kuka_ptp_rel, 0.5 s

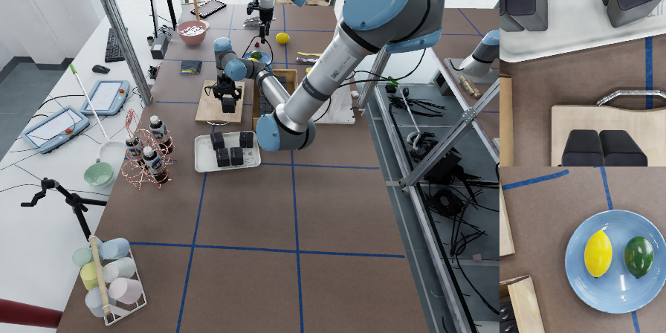R joints 38 -82 132 -102 114 75, 345 -319 202, 1 1 -100, -26 -97 -1, 87. L joints -39 -139 -82 -89 -116 -150, 521 95 97, -1 1 -100, 100 -2 -1, 65. Camera 373 1117 1008, 2 -57 -82, -100 -4 0

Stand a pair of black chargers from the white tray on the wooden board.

R: GRIP(87.6)
L: PTP_REL {A1 1.03, A2 -0.41, A3 4.33, A4 -4.30, A5 0.66, A6 -0.85}
L: GRIP(24.8)
